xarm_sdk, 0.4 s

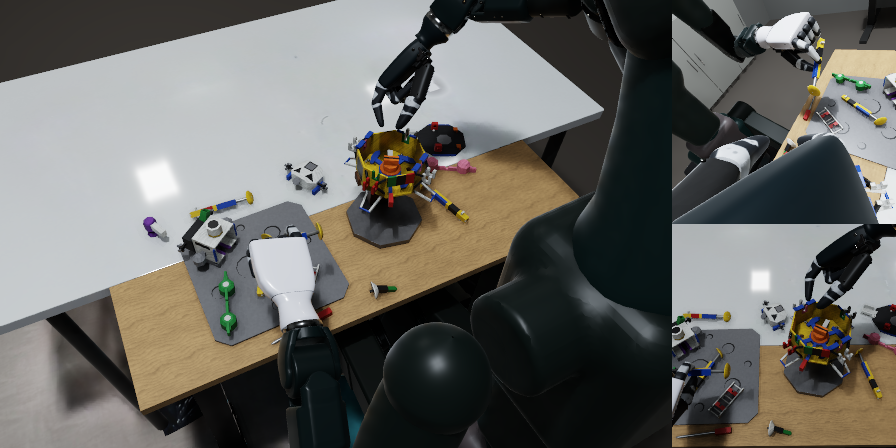R 450 -15 288, -56 62 -55, 83 46 -33, 25, tips -31 59 214, -22 100 207, -28 67 143, -46 80 131, -69 89 130. L 379 204 184, 81 -35 -47, 51 4 86, 12, tips 9 77 217, 2 111 213, 16 73 153, 34 84 140, 58 94 142. Camera -140 383 901, 56 -28 -78, -45 -89 0
right.set_servo_cartesian([450.1, -15.1, 288.4, -149.1, -50.5, 94.2])
right.set_gripper_position(222)
right.move_thumb(-30.8, 58.6, 214.0)
right.move_index(-22.2, 100.0, 207.2)
right.move_middle(-27.9, 66.7, 143.0)
right.move_ring(-45.8, 80.1, 131.0)
right.move_little(-69.2, 89.4, 129.7)
left.set_servo_cartesian([379.1, 204.1, 184.2, 118.5, 12.2, 73.1])
left.set_gripper_position(107)
left.move_thumb(9.0, 77.4, 216.8)
left.move_index(2.5, 111.3, 212.7)
left.move_middle(15.7, 73.3, 152.6)
left.move_ring(34.2, 84.0, 140.3)
left.move_little(58.2, 94.3, 142.2)

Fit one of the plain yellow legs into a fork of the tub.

right.set_servo_cartesian([454.0, -18.6, 292.8, -161.7, -57.3, 112.0])
right.set_gripper_position(287)
right.move_thumb(-31.0, 59.3, 213.8)
left.set_servo_cartesian([386.9, 221.3, 239.5, 107.9, -1.1, 71.8])
left.set_gripper_position(0)
left.move_thumb(9.0, 77.3, 216.8)
